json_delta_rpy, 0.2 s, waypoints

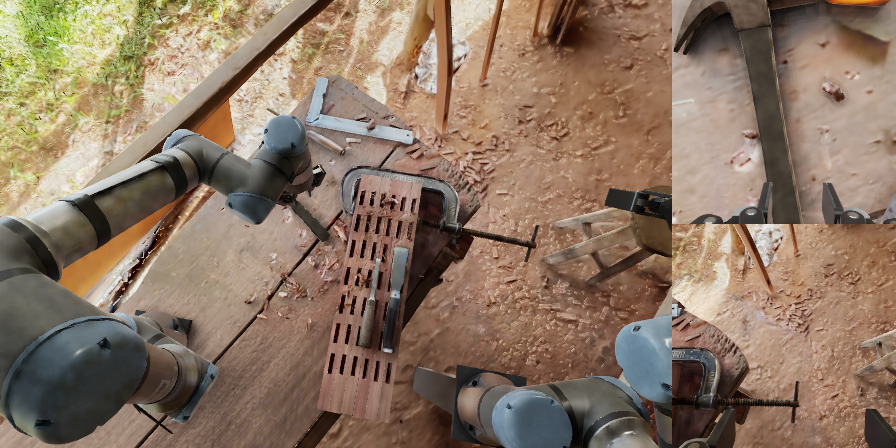R 376 -460 413, 45 0 -89, -1 -100 -1, 87. L 405 120 85, 1 0 -100, 67 -74 1, 38. Camera 80 -26 1013, 28 5 -96, 18 -98 0

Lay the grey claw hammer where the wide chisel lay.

{"right": {"grip": 1.00}, "left": {"position": {"x": 38.4, "y": 78.5, "z": -18.1}, "rotation": {"roll": 0.0, "pitch": 0.5, "yaw": 10.6}}}
